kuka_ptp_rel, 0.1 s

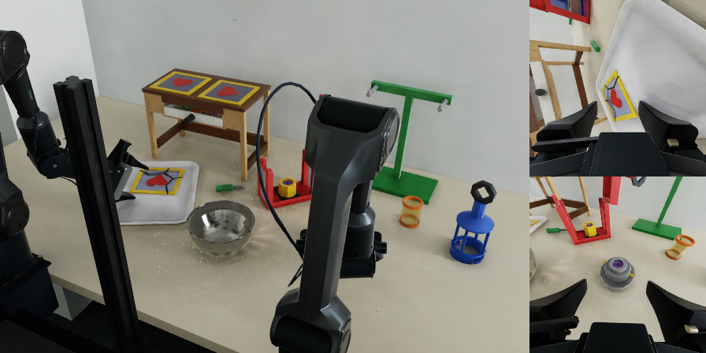R joints 1 103 -14 -29 -54 5, 319 -232 50, 77 34 -55, 40 -92 -1, 99. L joints 9 100 -15 35 -46 83, 316 258 49, 75 -28 -60, -56 22 -80, 68. Camera -442 -448 706, 75 37 -54, 44 -90 0

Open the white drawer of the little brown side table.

R: GRIP(99.4)
L: PTP_REL {A1 -0.24, A2 -2.78, A3 -0.47, A4 1.57, A5 2.20, A6 -3.08}
L: GRIP(69.9)
